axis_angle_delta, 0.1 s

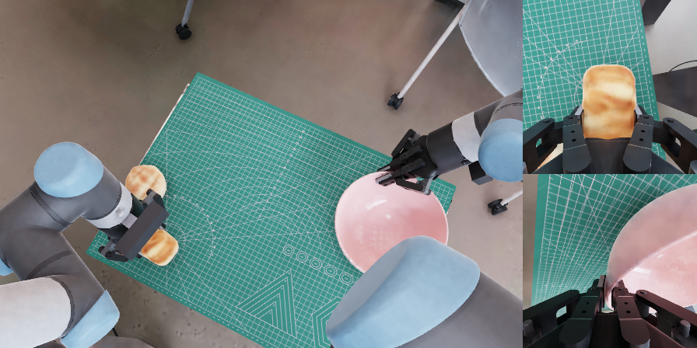R 601 -109 91, -42 53 -74, -87 -46 16, 7. L 298 225 61, -2 -22 -98, -99 14 -1, 46. Camera 224 -47 951, 30 16 -94, 47 -88 0

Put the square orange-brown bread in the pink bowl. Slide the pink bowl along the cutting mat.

right position: -0.1 0.7 0.2; rotation: -0.12 -0.70 -0.71 0.2; gripper: 0.0
left position: 0.5 -0.5 1.6; rotation: 0.19 -0.42 0.89 3.5; gripper: 0.6
